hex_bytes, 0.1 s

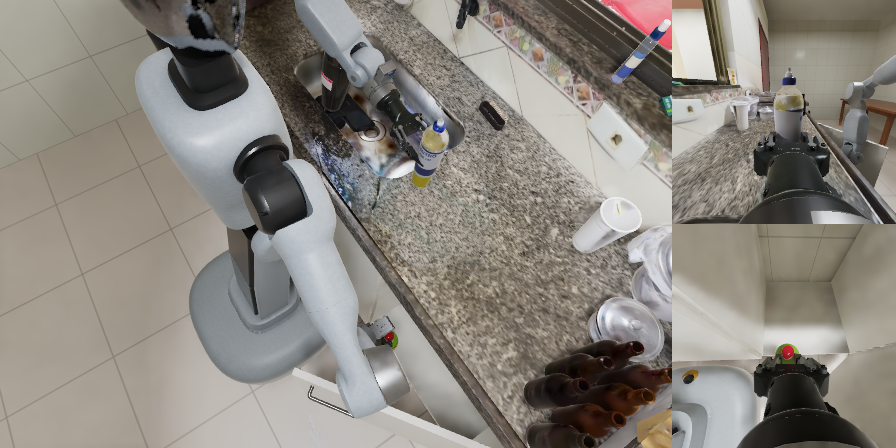R 166 1357 276, 39 90 21, 50 -2 -87, 27. L 229 836 603, 52 18 -83, -85 0 -53, 52. Camera 999, 0 89 45, 100 0 0

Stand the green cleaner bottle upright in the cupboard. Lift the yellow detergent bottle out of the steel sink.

83987294178180D92CFFF800800800800800800E16
